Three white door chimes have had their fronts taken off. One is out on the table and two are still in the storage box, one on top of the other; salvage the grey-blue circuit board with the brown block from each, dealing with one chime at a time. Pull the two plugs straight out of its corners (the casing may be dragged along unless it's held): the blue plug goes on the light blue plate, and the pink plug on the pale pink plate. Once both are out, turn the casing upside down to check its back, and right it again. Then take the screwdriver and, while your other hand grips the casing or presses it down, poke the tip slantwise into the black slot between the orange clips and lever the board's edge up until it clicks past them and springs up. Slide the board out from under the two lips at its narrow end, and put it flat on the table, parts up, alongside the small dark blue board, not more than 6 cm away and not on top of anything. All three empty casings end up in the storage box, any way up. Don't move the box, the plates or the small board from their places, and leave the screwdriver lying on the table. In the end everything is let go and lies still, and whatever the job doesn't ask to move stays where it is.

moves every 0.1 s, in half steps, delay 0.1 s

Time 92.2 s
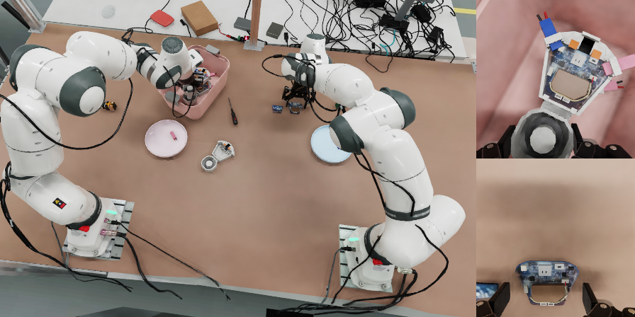C566 R576780437497597476599500486083e596662347 L453760452501597526600501494066e400631354

L503356472496520498490
L513372465494536499490
L535404442494560499490
L551430423494578499490
L578458394494594499490
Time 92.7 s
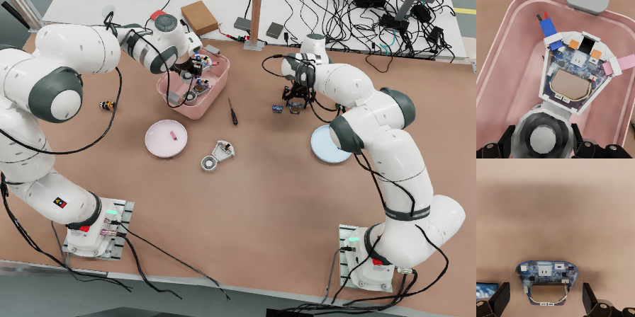C566 R576780437497597476599500486083e596662347 L456738450504597526597502476066e394622345

L596478372494604499490
L611486361496606498490
L619488360498608496490
L624484366498608496490
L627482374500610496490
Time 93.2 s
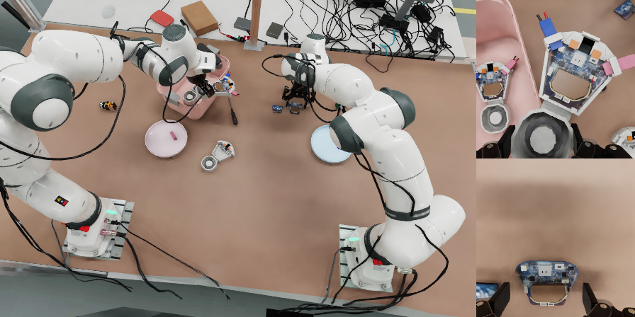C566 R576780437497597476599500486083e596662346 L476738427517597515563501422066e393619340

R502488500 L632486385500614496490
R502476500 L637494393496616496490
R505448485500508500500 L644518410494614497490
R507422469498516500500 L654538427492612497490
R516402430498538500500 L652574447491602495490
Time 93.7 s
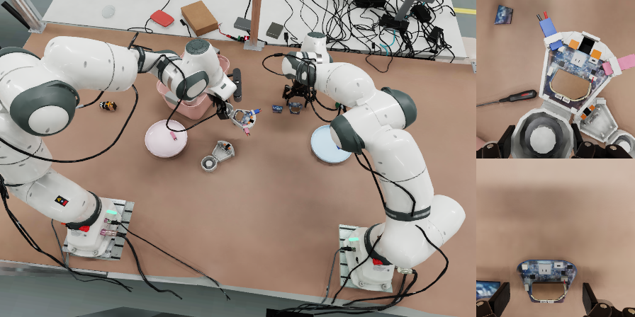C566 R577779438497597477599500486083e596661346 L495739405521598504503503400066e397620339

R518392394498558500500 L647604460492594497490
R516404350498584500500 L634626473494582497490
R509422318500602502500 L623634478494572497490
R489448296500616504500 L603618488494558497490
R472468286501624506500 L586598494494546497490
